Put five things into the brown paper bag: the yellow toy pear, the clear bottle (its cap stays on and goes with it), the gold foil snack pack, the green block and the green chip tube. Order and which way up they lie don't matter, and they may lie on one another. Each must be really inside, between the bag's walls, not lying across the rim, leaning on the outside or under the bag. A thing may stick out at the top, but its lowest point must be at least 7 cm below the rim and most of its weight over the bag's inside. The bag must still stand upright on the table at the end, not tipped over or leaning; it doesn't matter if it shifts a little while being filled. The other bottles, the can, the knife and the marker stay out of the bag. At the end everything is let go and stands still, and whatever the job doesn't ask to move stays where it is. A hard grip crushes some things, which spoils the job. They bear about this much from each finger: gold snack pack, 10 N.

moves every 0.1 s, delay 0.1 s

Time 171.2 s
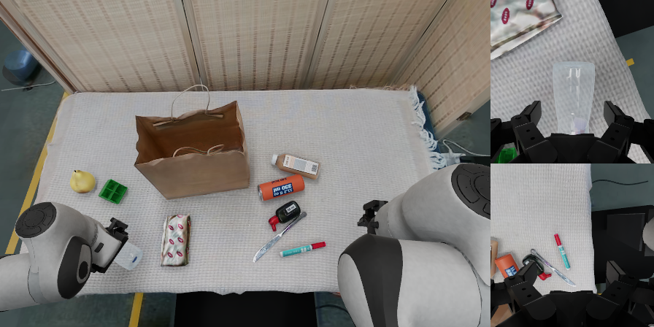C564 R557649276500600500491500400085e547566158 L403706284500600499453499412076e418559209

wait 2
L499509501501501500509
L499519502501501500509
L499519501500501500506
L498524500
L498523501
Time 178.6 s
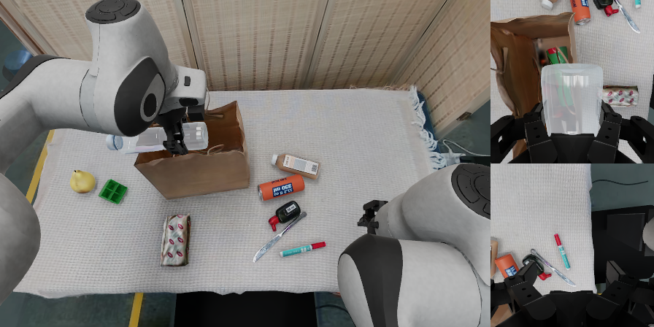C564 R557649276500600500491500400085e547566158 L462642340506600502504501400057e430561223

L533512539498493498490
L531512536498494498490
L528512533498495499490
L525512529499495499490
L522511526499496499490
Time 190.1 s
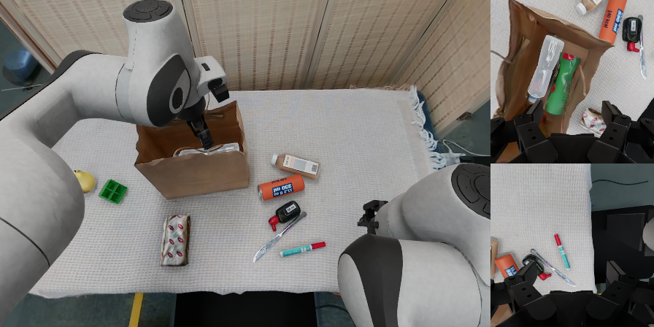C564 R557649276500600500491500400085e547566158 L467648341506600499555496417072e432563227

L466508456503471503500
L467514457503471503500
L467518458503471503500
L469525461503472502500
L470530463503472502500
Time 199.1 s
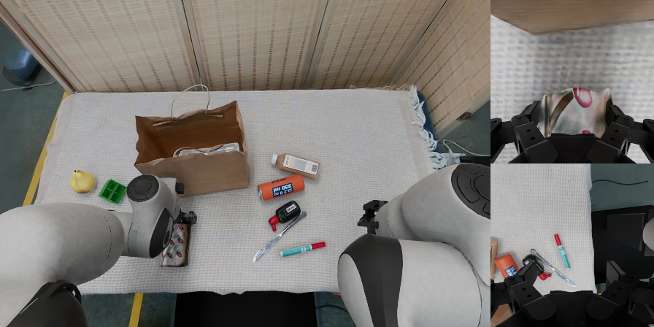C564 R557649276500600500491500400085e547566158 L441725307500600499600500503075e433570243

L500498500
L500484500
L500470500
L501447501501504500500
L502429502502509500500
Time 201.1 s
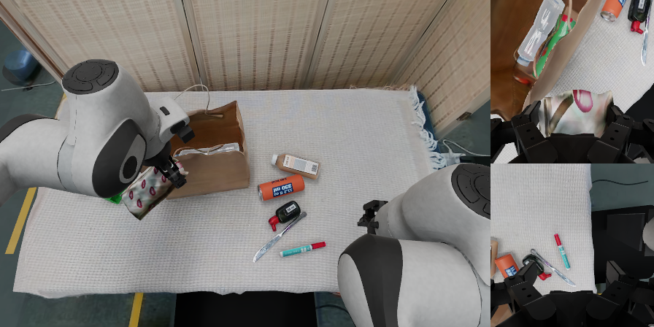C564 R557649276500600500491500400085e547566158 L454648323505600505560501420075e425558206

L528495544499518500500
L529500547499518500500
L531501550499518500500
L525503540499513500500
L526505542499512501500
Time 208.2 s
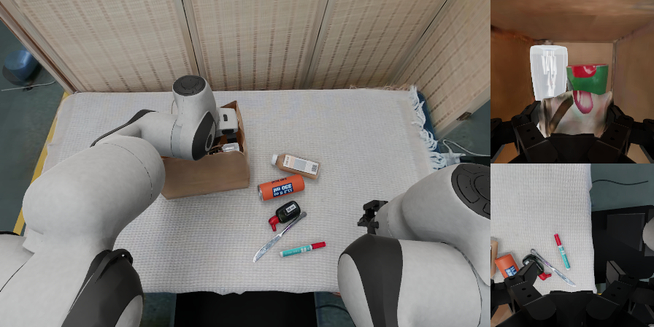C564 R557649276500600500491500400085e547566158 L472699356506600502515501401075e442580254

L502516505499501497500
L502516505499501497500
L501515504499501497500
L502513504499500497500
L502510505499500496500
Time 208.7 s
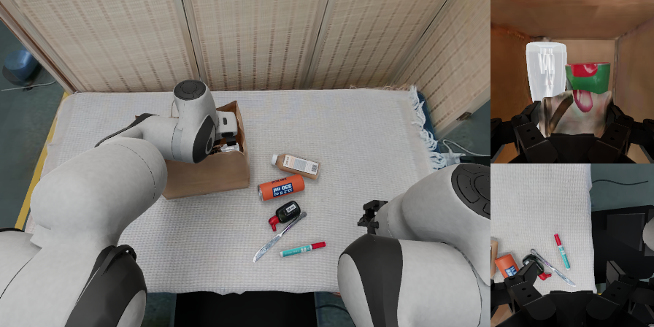C564 R557649276500600500491500400085e547566158 L471702356505600501514501401075e443581255

L503508505499500496500
L503507505499500496500
L503507505499501497500
L503507505499501497500
L503506505
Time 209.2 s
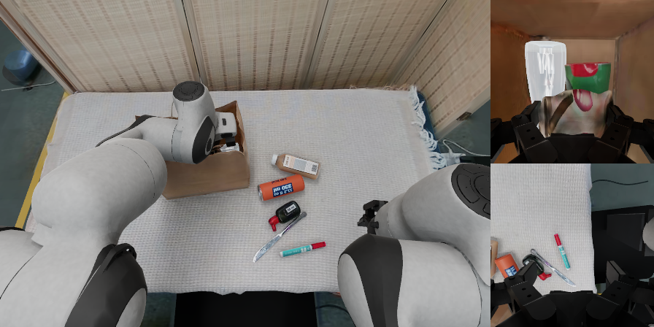C564 R557649276500600500491500400085e547566158 L471703355507600501514500401075e442581255

L503504505
L502502505
L502500504
L501499502
hold
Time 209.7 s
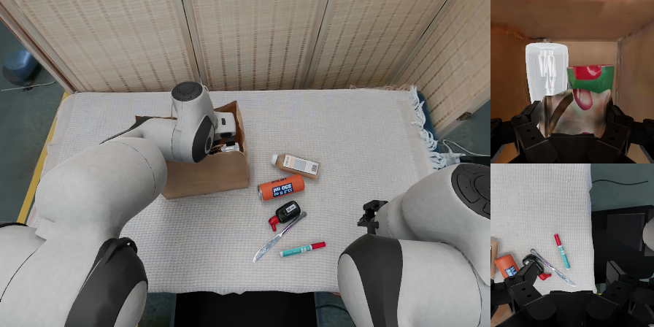C564 R557649276500600500491500400085e547566158 L472704357508600501514500401075e442583257

hold
hold
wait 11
L500499499500500500509
L500499500500500500509
L500498500501500500506
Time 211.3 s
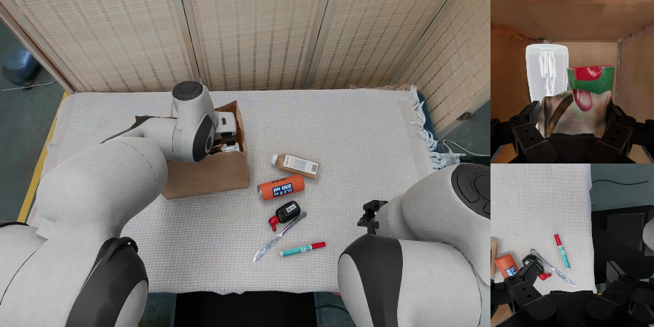C564 R557649276500600500491500400085e547566158 L472704357508600500514499401085e442583257

L500498500
L500498500
L500498500
L501493500
L503488500
L505481500
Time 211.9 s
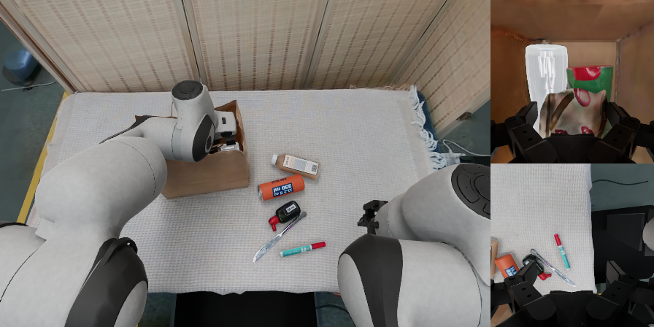C564 R557649276500600500491500400085e547566158 L472703357509600501514500401084e442582256

L507476499
L506481498
L504488498
L502496498
L501501498
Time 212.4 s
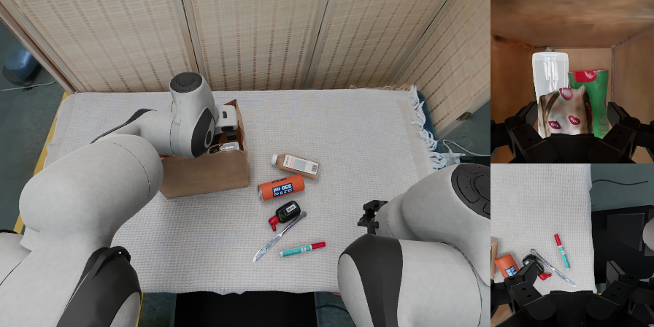C564 R557649276500600500491500400085e547566158 L474696357509600502513501401084e441580254

L500503499
L500502500
L500502501
L500502501
L500502502
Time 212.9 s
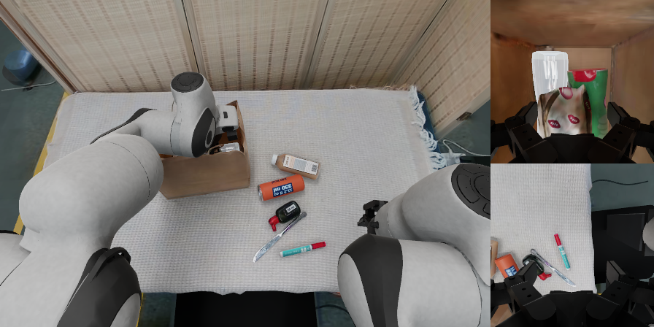C564 R557649276500600500491500400085e547566158 L474697357509600501514500401084e442580254

L500502502
L500502502
L500502502
L500501502
L500501502
L500500502
L500500502
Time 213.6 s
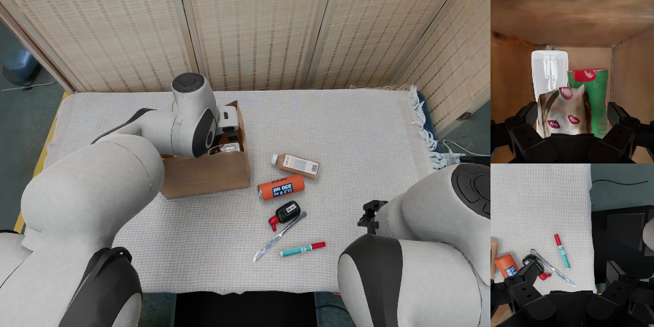C564 R557649276500600500491500400085e547566158 L474697357508600501514500401084e442580254

hold
hold
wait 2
L500499501500500500491
L500499501500500500491
L505485501500500500493
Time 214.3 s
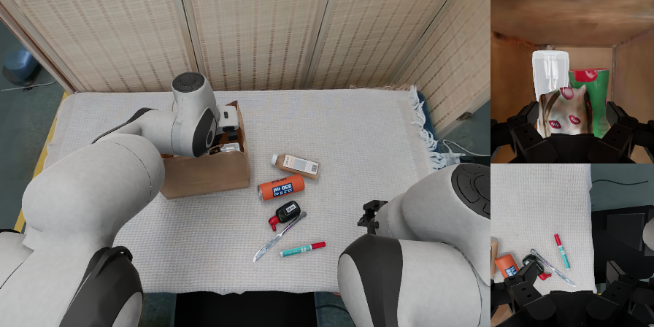C564 R557649276500600500491500400085e547566158 L474697357508600501514500401075e442580254

L509472500
L516452500
L520434499
L515420496
L508414494
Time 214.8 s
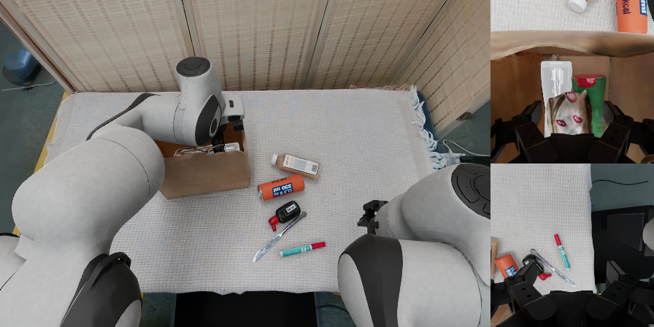C564 R557649276500600500491500400085e547566158 L480683359508600501514500401075e442578251

L501413493
L496415493
L479427489
L464438485
L453460483
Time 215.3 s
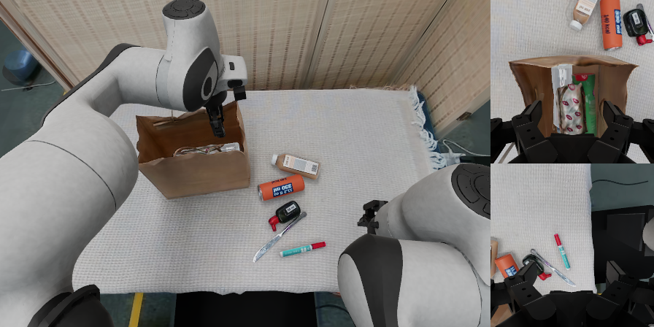C564 R557649276500600500491500400085e547566158 L477652358508600502514501401075e439571243

L447476481
L447489479
L460497479
L462499477499503499500
L462498476499503498500
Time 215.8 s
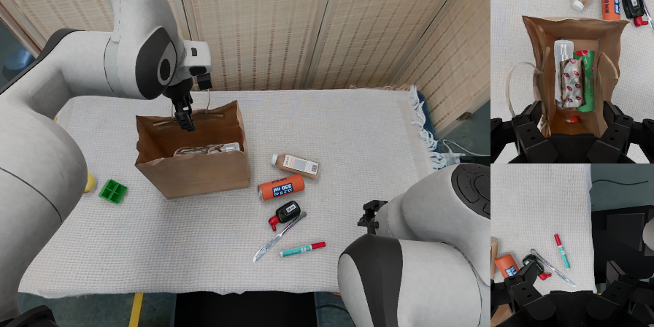C564 R557649276500600500491500400085e547566158 L459646356507600501516500401075e433567237

L457497475500503498500
L464496478500503498500
L462499477500504498500
L462503477500505498500
L458507476500505499500
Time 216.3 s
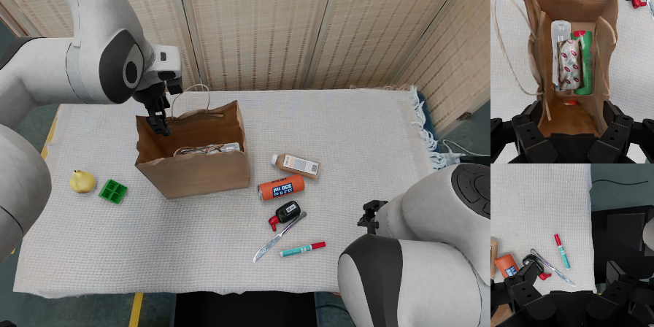C564 R557649276500600500491500400085e547566158 L445645352507600500515499401075e430565233

L466507478501505499500
L466511479501506499500
L466514480502507499500
L462519481502508499500
L468517484503507499500
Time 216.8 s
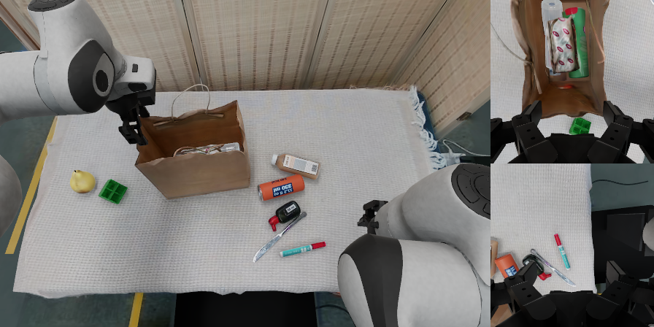C564 R557649276500600500491500400085e547566158 L431649347506600498510497401075e427564231

L469520484503508500500
L469523484503509500500
L468527484503511500500
L474523485503509500500
L473526486503510500500
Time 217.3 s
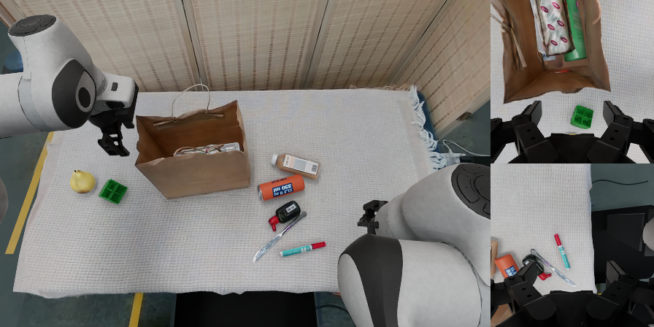C564 R557649276500600500491500400085e547566158 L418658344505600497501497400075e425563230

L473529486503510500500
L471534487503512500500
L476529488503510500500
L475532489503510500500
L474534490503510501500
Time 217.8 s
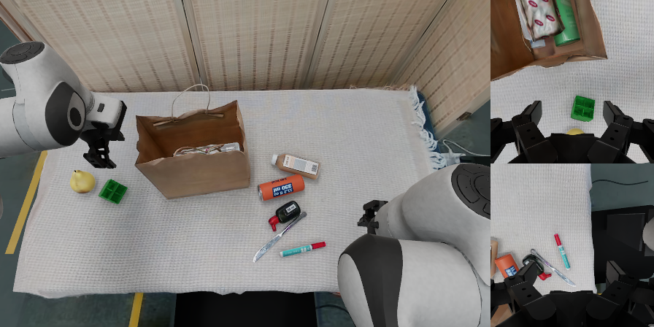C564 R557649276500600500491500400085e547566158 L408667340504600497491498400075e423564231

L471537490503511501500
L476532491502510501500
L474533491502510501500
L473534491503511501500
L470537491503511501500
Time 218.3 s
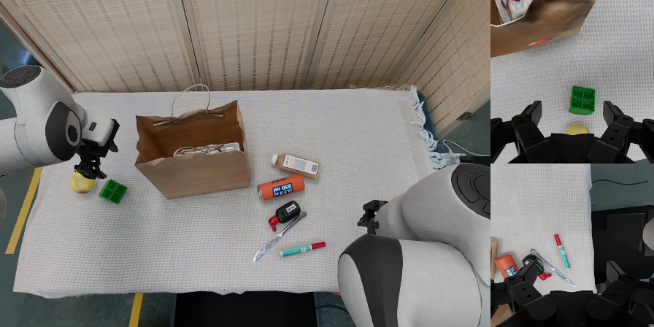C564 R557649276500600500491500400085e547566158 L399678338502600497480498402075e421565234

L475531491503509500500
L476534491502509500500
L478536492503509500500
L480538493503509500500
L483536493503508500500
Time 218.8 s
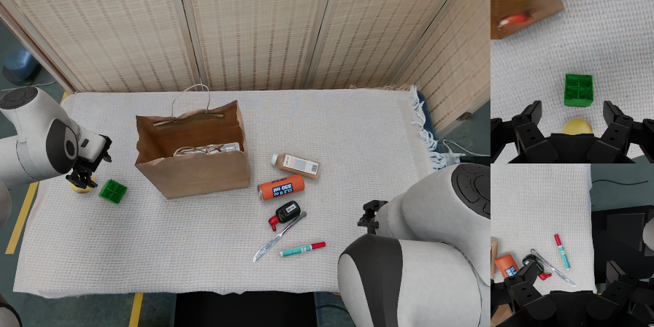C564 R557649276500600500491500400085e547566158 L389690335499600497470497405075e420567239

L489533494503506499500
L494529496503504499500
L498524497503503498500
L500521498503502498500
L501518498503501498500
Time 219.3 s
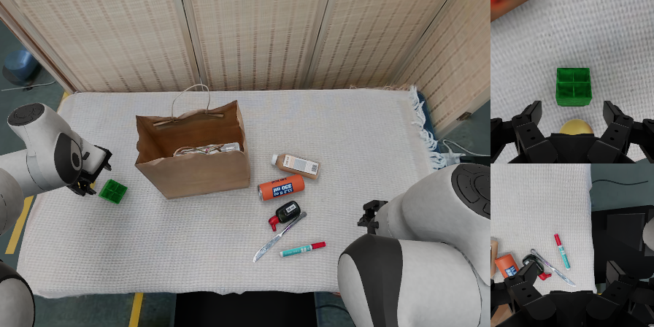C564 R557649276500600500491500400085e547566158 L385700334498600497466496406075e419570244

L501516498503501498500
L501514498503501498500
L501514498503501497500
L501514498503501497500
L502512498503501497500
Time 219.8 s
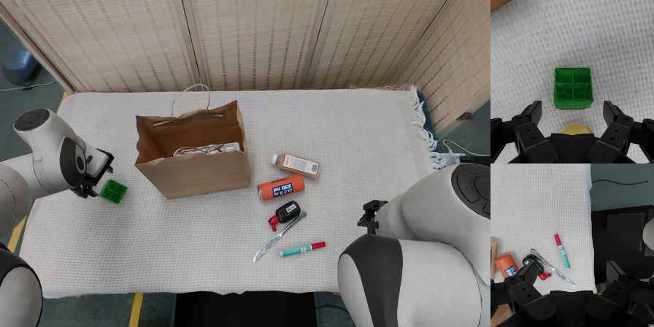C564 R557649276500600500491500400085e547566158 L384704334498600497466496406075e418572246

L503509499503501498500
L503506499504501498500
L504504499504501498500
L504503499503501498500
L504503498503501497500
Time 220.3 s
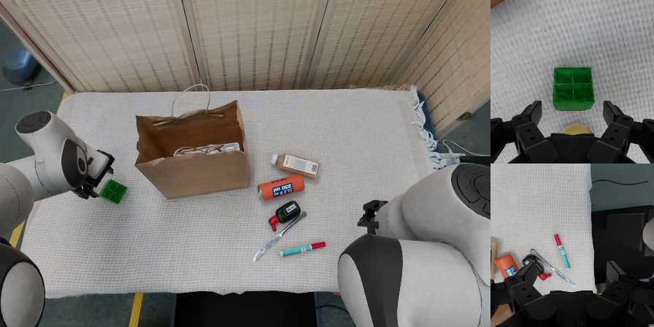C564 R557649276500600500491500400085e547566158 L384705334498600498465497406075e418573247

L503503497503501498500
L502502497
L501500497
L502497498
L502496500
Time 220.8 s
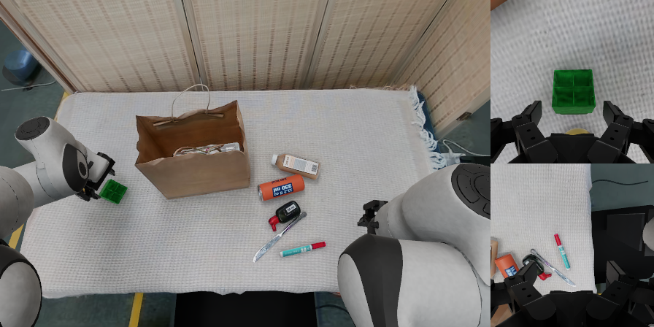C564 R557649276500600500491500400085e547566158 L385707334499600500464500407075e417572247

L501495500
L501496499
L500498499
hold
hold
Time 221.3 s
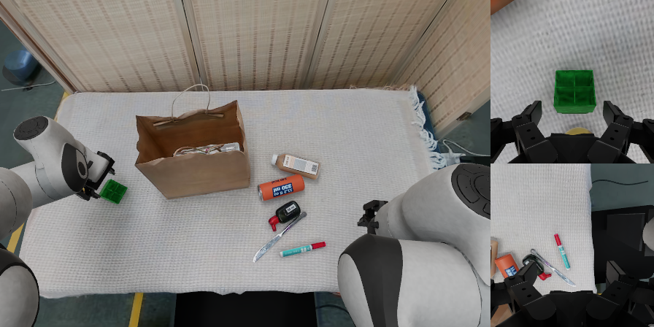C564 R557649276500600500491500400085e547566158 L385706334500600501464501407075e417572246

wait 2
L498509500499499500510
L497517500499498500510
L497517500499498500507
L497522502
L497523505
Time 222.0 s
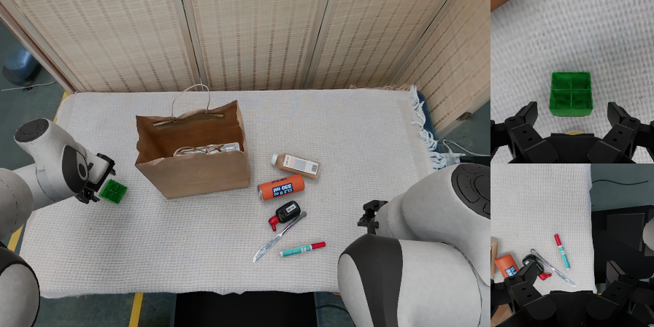C564 R557649276500600500491500400085e547566158 L385708332500600499465499406085e417573247

L498523507
L498522507
L497517508
L497515507
L497515507
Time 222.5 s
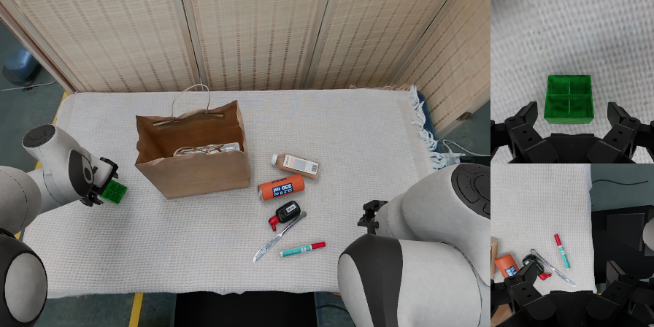C564 R557649276500600500491500400085e547566158 L385713332500600499466499406085e417575250

L497515507
L498516507
L498514507
L498512507
L498509507
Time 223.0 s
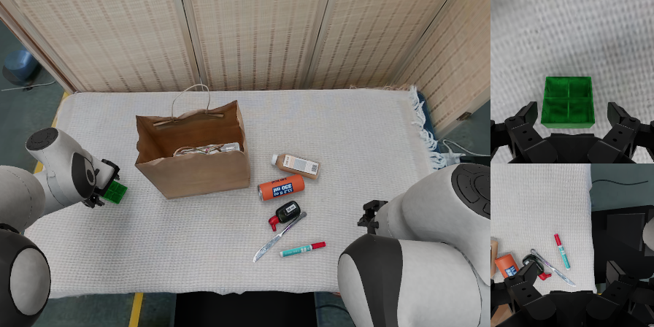C564 R557649276500600500491500400085e547566158 L385716332500600499466499406085e417576251

L497508507
L497507507
L497507507
L498506507
L498505506
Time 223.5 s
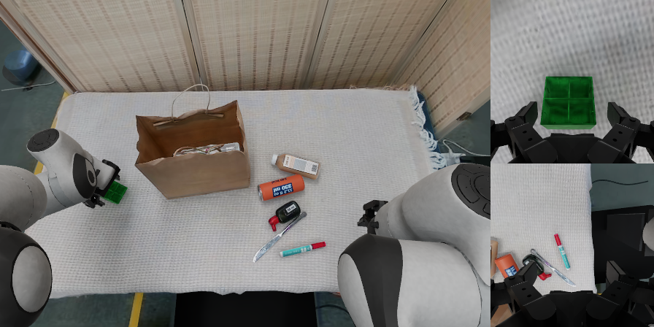C564 R557649276500600500491500400085e547566158 L385717332500600500466500406085e416577252

L499503505
L499501503
hold
hold
L500498499
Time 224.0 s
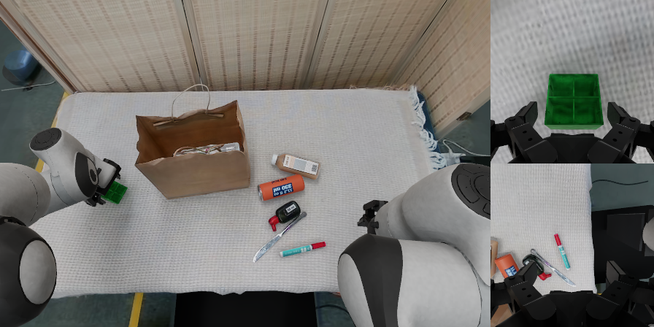C564 R557649276500600500491500400085e547566158 L384718334500600500466500406085e416578253

L501499498
L501499498
L501499498
L501499498
L501499498
L501499498
L501499498
L501499498
L501499498
L501499498
L501499498
L501499498
L501498499
L501498499
L500498500
L500498500
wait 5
L500500499500500500460
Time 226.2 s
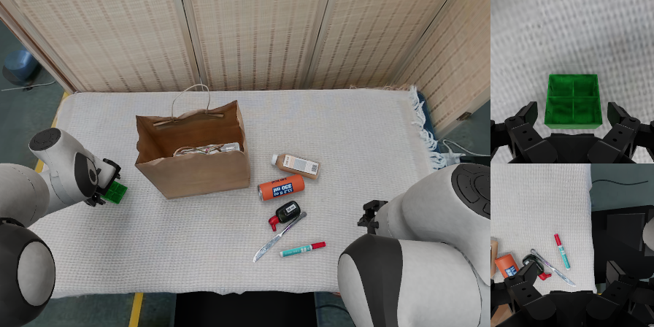C564 R557649276500600500491500400085e547566158 L384718334500600500466500406085e416577253

L500500499500500500460
L500500500500500500460
L500499500500500500460
L500499500500500500460
L500500500500500500460
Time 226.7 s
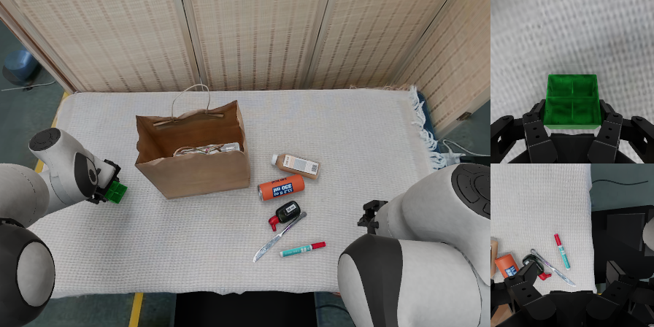C564 R557649276500600500491500400085e547566158 L384718334500600500466500406059e416577252

L500486499500500500460
L500471499500500500460
L504448499500502500490
L507430498499503500490
L513419498499507501490
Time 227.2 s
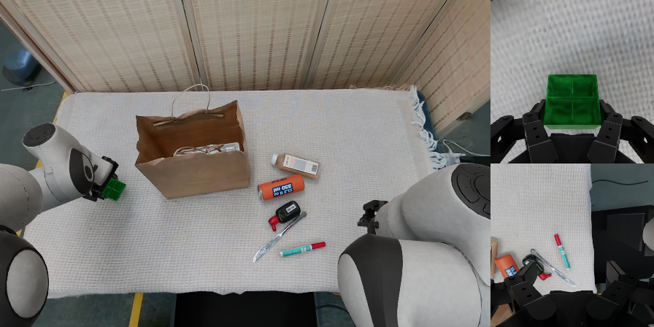C564 R557649276500600500491500400085e547566158 L385708335501600501464501407059e417573247

L519415499499509501490
L523416500499511502490
L525419502499512502490
L525422504499513502490
L524423506499514502490
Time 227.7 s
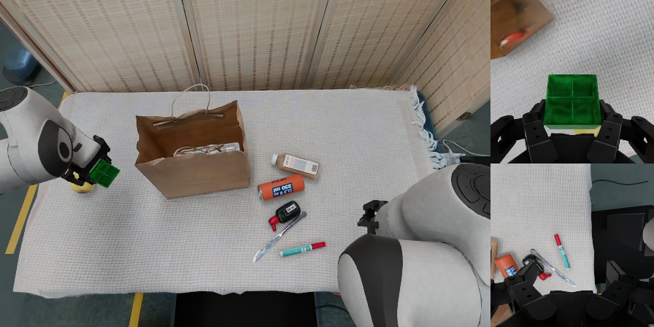C564 R557649276500600500491500400085e547566158 L394677335502600501452502412059e420564231

L528426509499515503490
L531429511499516503490
L541437514499519503490
L549445517498521503490
L550461518498520503490
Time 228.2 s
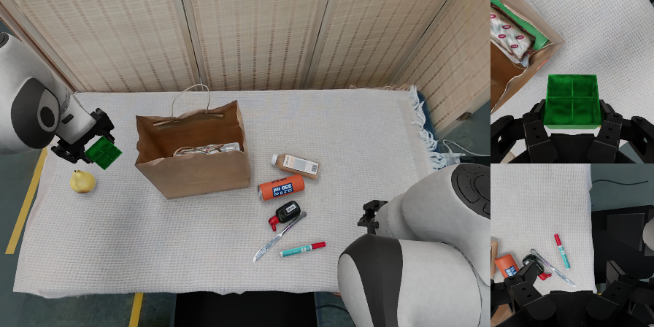C564 R557649276500600500491500400085e547566158 L409651338503600502434503425059e422561222

L547475518498519503490
L542485518498517503490
L528493516498513504490
L528499518498512504490
L531503520498513503490
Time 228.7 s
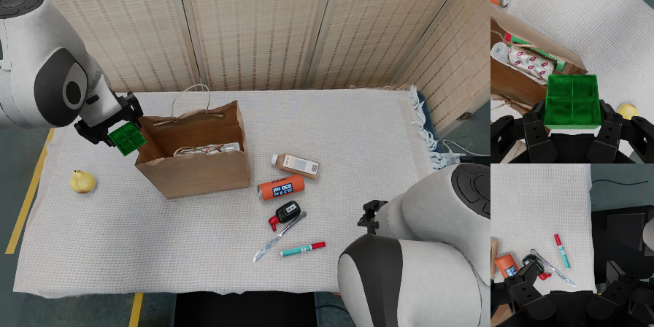C564 R557649276500600500491500400085e547566158 L426643342503600501420503440059e425561222

L537505521499514503490
L531505520499511503490
L533506520499511503490
L535506521499512503490
L539506523499514503490
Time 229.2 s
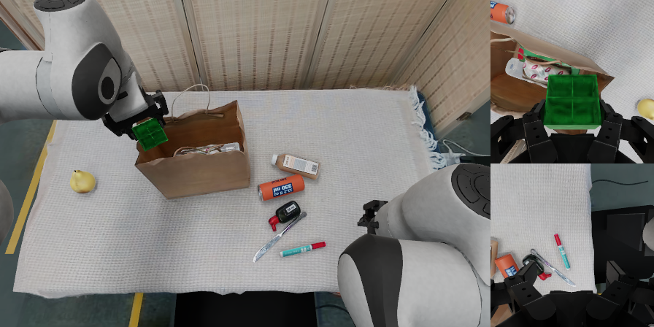C564 R557649276500600500491500400085e547566158 L440644345503600501411503454059e427562227

L532506521499512503490
L534506521499512503490
L534507522499512503490
L535506522499513504490
L532506521499511504490
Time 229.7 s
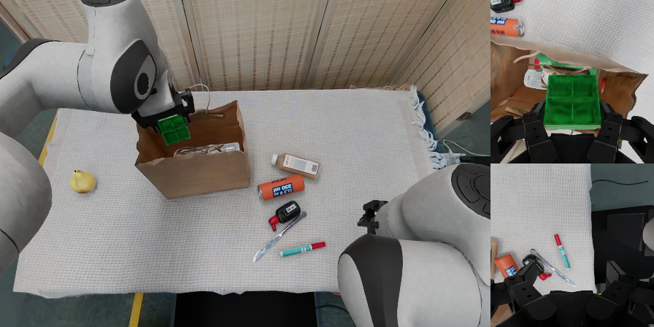C564 R557649276500600500491500400085e547566158 L455645350503600501405503469059e430564232

L528506520499510504490
L523506518499508503490
L518505517499507503490
L514505516499506503490
L511504515499505503490
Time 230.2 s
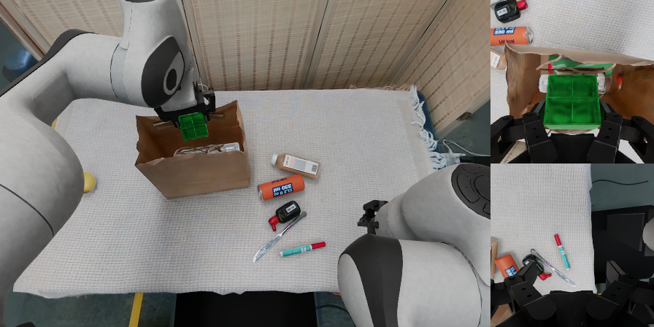C564 R557649276500600500491500400085e547566158 L465647353503600501402503479059e433567237

L509504514499504503490
L509504513499503504490
L509504512500503504490
L509504512500503504490
L507504511500502503490
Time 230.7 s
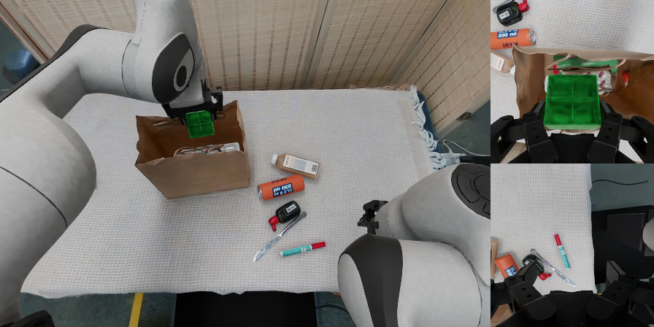C564 R557649276500600500491500400085e547566158 L469647354502600500401502484059e434568239

L504504511500501503490
L501504510499501503490
L500504510499501503490
L499503509499500503490
L499503509500500503490
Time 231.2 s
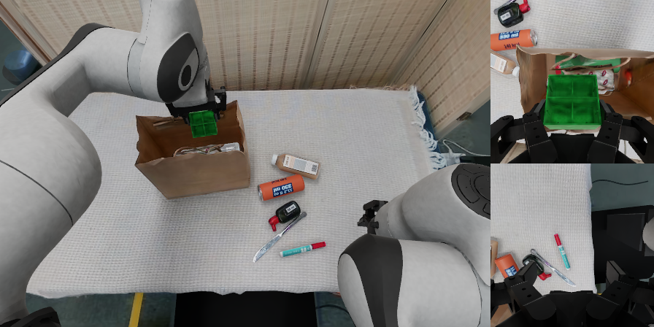C564 R557649276500600500491500400085e547566158 L470647355502600500401502485059e435569240

L500503508
L500503506
L500502503
hold
hold
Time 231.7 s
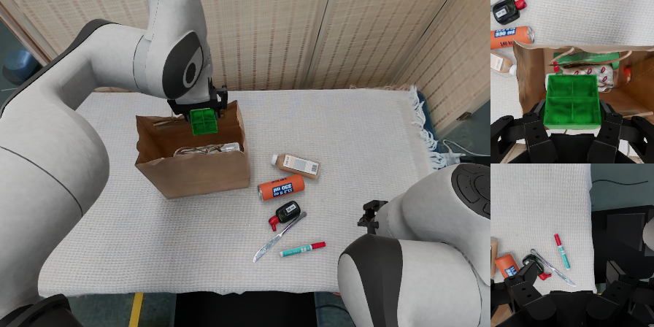C564 R557649276500600500491500400085e547566158 L470648357500600500401500486059e436570242

L499498499
L499498499
L499499498
L500499498
L500500498
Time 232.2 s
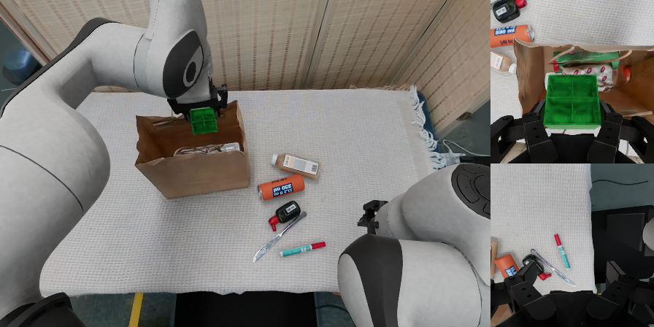C564 R557649276500600500491500400085e547566158 L470648357500600500401500485059e436570242

L500500498
L499500498
L499500498
L499500498
L499500498
L500500498
L500500498
L500500498
L500500498
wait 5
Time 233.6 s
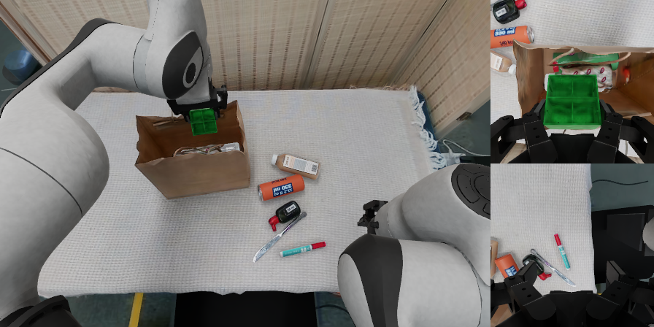C564 R557649276500600500491500400085e547566158 L469648356500600500401500485059e436570242

hold
L500511501
L500522501
L500536503
L501546505
L501546507
L501549508
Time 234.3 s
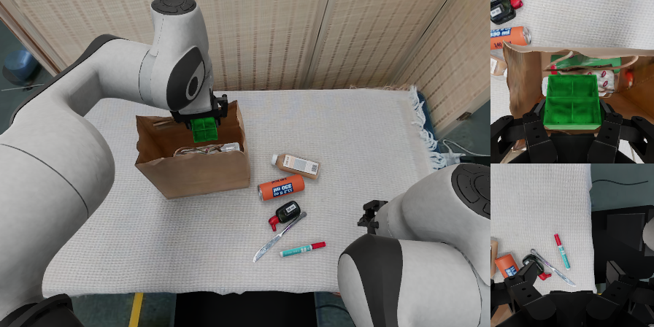C564 R557649276500600500491500400085e547566158 L469658355500600499401499485059e436571243

L501550509
L501547510
L501548509
L500545508
L500541508
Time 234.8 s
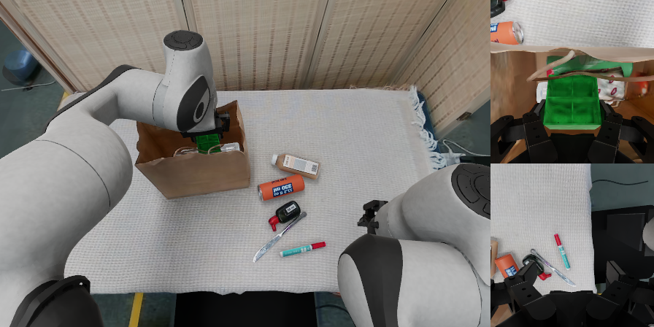C564 R557649276500600500491500400085e547566158 L470674355500600499401500486059e437573247

L500534508
L500528508
L500523508
L500520508
L500518508
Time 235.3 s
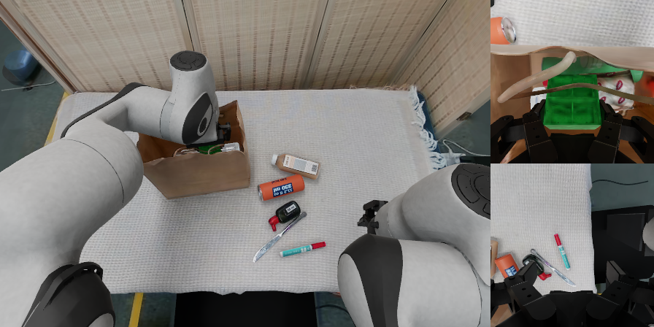C564 R557649276500600500491500400085e547566158 L469684355500600499401500486059e437575249

L500517508
L500516509
L500516509
L500516509
L500513509
